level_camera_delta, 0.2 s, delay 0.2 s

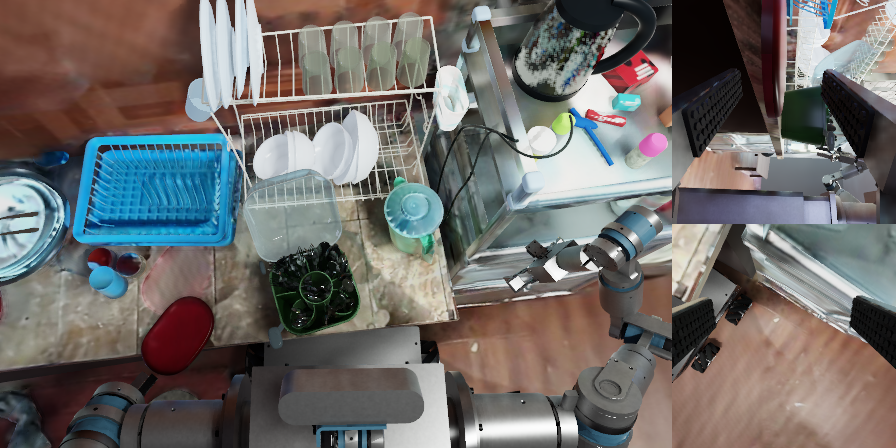R 425 1131 304, -2 98 21, 78 -12 61, 92. L -478 1305 67, 59 3 81, 1 -100 3, 59. Camera 1321, -1 94 34, 100 1 0

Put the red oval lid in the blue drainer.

R500500500 L503507507503500498501
